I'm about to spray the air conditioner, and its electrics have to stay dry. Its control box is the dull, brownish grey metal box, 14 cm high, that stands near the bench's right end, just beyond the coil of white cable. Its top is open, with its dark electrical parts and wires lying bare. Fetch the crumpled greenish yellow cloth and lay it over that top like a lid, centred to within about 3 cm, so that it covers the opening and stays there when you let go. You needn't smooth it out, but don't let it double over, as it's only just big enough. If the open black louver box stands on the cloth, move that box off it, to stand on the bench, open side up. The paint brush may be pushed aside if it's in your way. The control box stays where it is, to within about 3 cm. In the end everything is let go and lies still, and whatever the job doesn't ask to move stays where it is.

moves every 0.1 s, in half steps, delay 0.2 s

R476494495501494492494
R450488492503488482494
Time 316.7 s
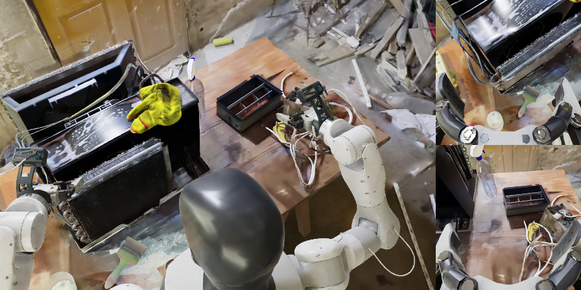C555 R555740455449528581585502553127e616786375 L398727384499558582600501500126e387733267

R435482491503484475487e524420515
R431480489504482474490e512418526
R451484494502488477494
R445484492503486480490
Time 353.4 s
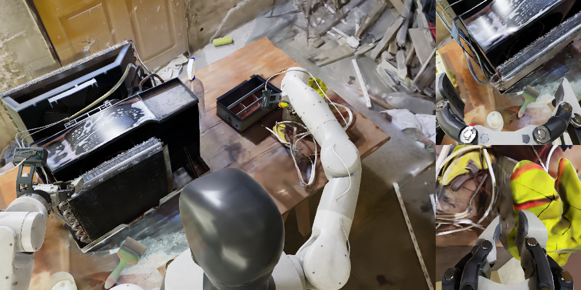C555 R572802502514591539518459590019e585743402 L398727384499558582600501500126e387733267

R493460485
R493458485
R489442477500500500508
R487428472500500500508
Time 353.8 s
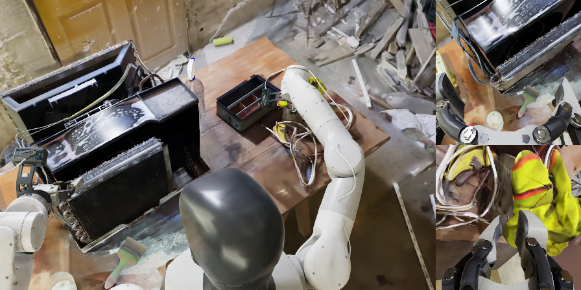C555 R571797499514591538518460590019e587740401 L398727384499558582600501500126e387733267

R471418453504498500508
R463420435507498498500
R457438433508496496500e532444461
R458456441508496496500e520446465
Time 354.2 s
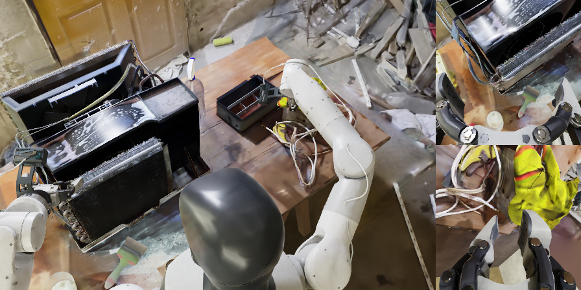C555 R567783491515591539519459589028e591733397 L398727384499558582600501500126e387733267

R470466444507498494500
R480478463
R481480465503498497500
R480480463e498462476
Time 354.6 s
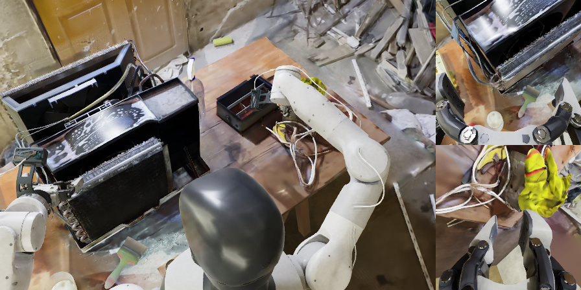C555 R560774480516588544517454587029e596725390 L398727384499558582600501500126e387733267

R475478463503498497500e495454473
R486478474506500496500
R488486476
R488490481e491470479
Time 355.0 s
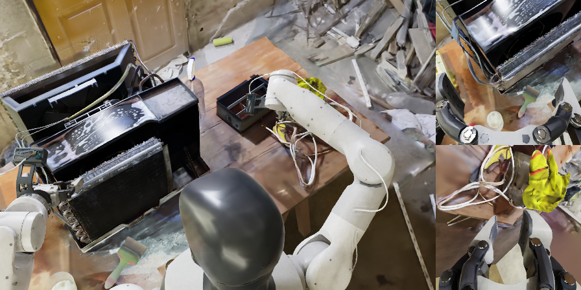C555 R555770472518587546516451586029e596718386 L398727384499558582600501500126e387733267

R491492484501500498500e487464478
R498490489
R495494490
R493494489503500499500e487472482
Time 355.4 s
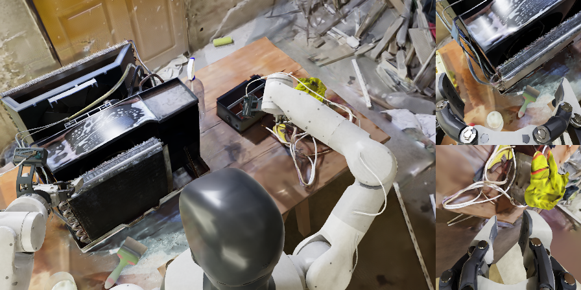C555 R553768469518587547516451586029e594714383 L398727384499558582600501500126e387733267

R493494489e483466477
R500492489
R500496494
R498500495
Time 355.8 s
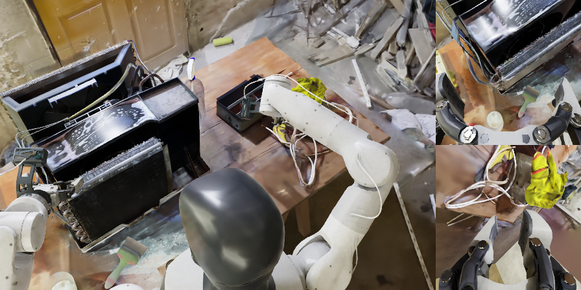C555 R552767467518586548516449585029e592709380 L398727384499558582600501500126e387733267

R499500497e490486492
Re490488492
hold
hold
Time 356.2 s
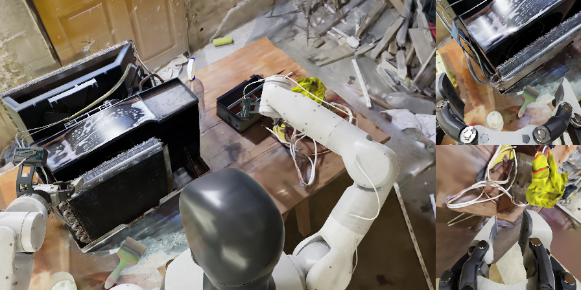C555 R552767467518586548515449585029e592708379 L398727384499558582600501500126e387733267

hold
hold
hold
hold
hold
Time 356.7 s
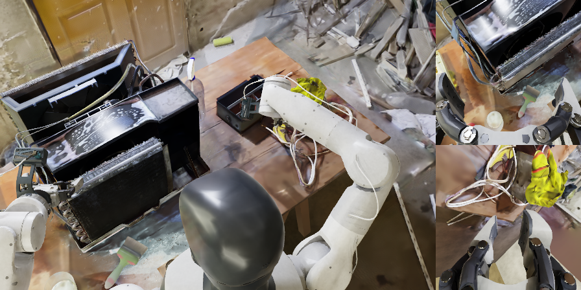C555 R552767467519586548515449585029e591708379 L398727384499558582600501500126e387733267

hold
hold
hold
hold
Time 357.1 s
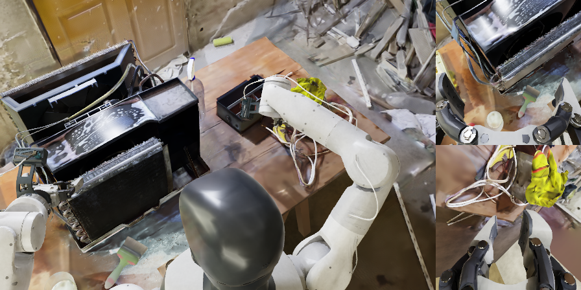C555 R552767467519586548515449585029e591708378 L398727384499558582600501500126e387733267

hold
hold
hold
hold
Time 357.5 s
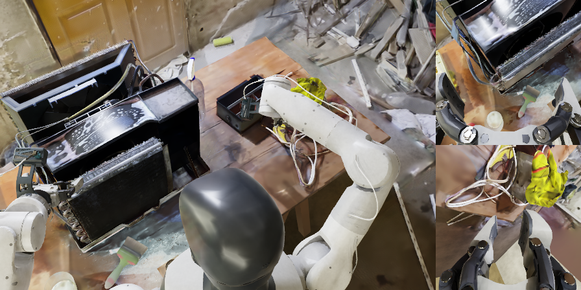C555 R552767467519586548515449585029e591707378 L398727384499558582600501500126e387733267

done
